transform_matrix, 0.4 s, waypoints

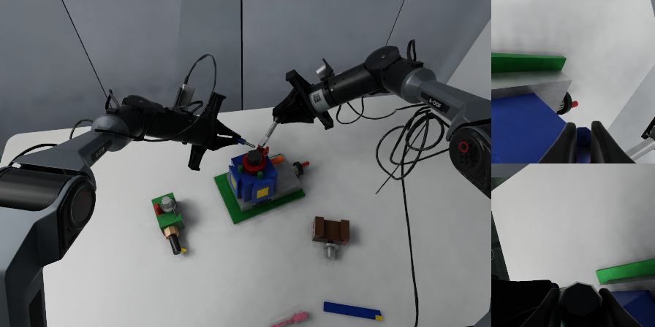R 491 -97 156, 17 77 -62, -20 -59 -79, 22. L 466 14 124, 16 -78 -61, 55 -44 71, 11. Camera 10 48 710, 55 -8 -83, -14 -99 0
right matrix: 0.966 -0.195 0.172 0.491 -0.255 -0.586 0.769 -0.097 -0.049 -0.787 -0.616 0.156; gripper: 0.022
left matrix: 0.816 0.555 0.164 0.466 0.454 -0.439 -0.776 0.014 -0.358 0.707 -0.610 0.124; gripper: 0.011

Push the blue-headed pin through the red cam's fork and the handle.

right matrix: 0.966 -0.195 0.172 0.492 -0.255 -0.586 0.769 -0.098 -0.049 -0.786 -0.616 0.156; gripper: 0.000
left matrix: 0.805 0.567 0.177 0.466 0.471 -0.428 -0.771 0.012 -0.361 0.704 -0.611 0.122; gripper: 0.000
